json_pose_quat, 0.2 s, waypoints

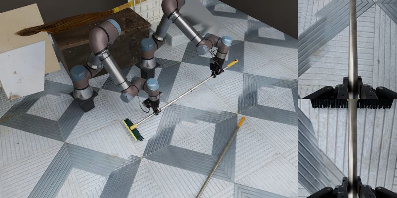R 462 37 107, 1 12 -99, -100 10 0, 19. L 520 573 237, -2 -14 -99, -100 10 0, 19. Camera 1359 -717 1405, -56 43 -70, 61 79 0
{"right": {"position": [0.462, 0.037, 0.107], "rotation": [0.046, -0.670, 0.740, 0.040], "gripper": 0.019}, "left": {"position": [0.520, 0.573, 0.237], "rotation": [0.052, 0.670, -0.739, 0.045], "gripper": 0.019}}

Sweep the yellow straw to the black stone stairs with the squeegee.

{"right": {"position": [0.460, 0.033, 0.106], "rotation": [0.047, -0.669, 0.740, 0.041], "gripper": 0.000}, "left": {"position": [0.518, 0.569, 0.236], "rotation": [0.052, 0.670, -0.739, 0.046], "gripper": 0.000}}
